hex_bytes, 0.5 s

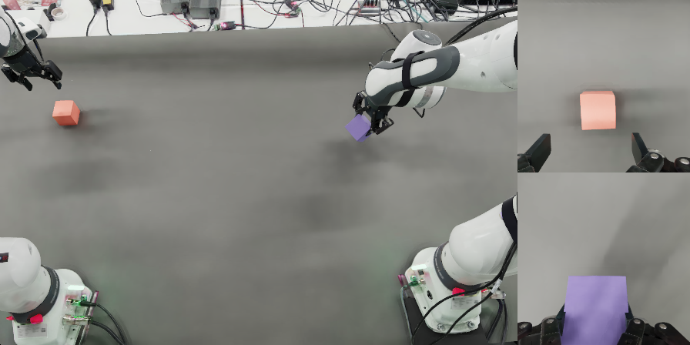R 321 937 630, -18 98 -5, 55 5 -84, 55. L -672 874 734, 0 100 1, 100 0 6, 84. Camera 1033, 0 89 45, 100 0 0

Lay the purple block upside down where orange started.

97795F778826394907D4F800800800800800800010
